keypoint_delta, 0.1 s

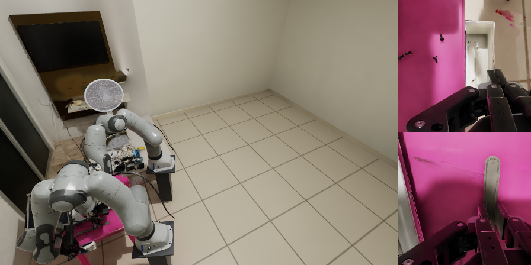R -632 1225 611, 3 100 2, 41 0 -91, 13. L -690 1255 472, 41 89 18, 41 0 -91, 2. Camera 1240, 0 62 79, 100 0 0

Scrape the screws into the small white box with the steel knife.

R506500491505500488494500512 L500500500498500504502500496
